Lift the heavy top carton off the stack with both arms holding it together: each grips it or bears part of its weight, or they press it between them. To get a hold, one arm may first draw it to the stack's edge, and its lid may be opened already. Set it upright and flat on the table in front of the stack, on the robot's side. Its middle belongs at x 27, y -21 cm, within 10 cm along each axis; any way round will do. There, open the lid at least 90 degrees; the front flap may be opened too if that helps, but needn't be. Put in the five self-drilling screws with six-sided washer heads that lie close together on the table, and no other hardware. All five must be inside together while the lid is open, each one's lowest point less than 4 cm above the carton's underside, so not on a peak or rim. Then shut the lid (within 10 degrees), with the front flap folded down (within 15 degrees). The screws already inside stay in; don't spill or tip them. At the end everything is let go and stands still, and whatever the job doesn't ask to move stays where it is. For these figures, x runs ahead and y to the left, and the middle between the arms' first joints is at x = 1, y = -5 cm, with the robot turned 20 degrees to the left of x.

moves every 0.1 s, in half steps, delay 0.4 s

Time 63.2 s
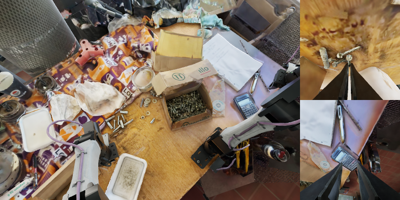C570 R634669324504600503587498450033 L454696252513596475592497538004

L497448522521498506500
L500412538535504510500
L503378547543510516500
L550368566546548513500
L596376578540582508500
L634388590535608505500
L642392591533616504500
L642402583534616508500
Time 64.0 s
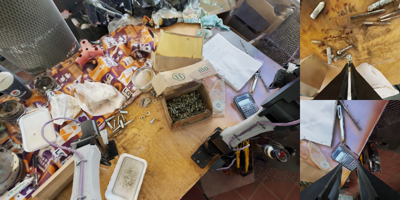C570 R634669324504600503587498450033 L455687257508599490594495534004

L643412578536614514500
L652438575541610525500
L655456577546604533500
L653470585555600539500
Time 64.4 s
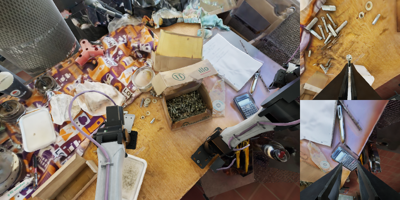C570 R634669324505600503587498450033 L477673273505600507598496479004

L648470602561596541500
L641470612552564530500
L636470618540536519500
L632472617526512510500
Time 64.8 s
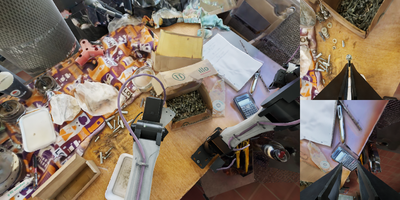C570 R634669324505600503587498450033 L510666284505597523563515424004

L625480607519500507500
L591506588510494505500
L556532570506490504500
L512556557499488504500
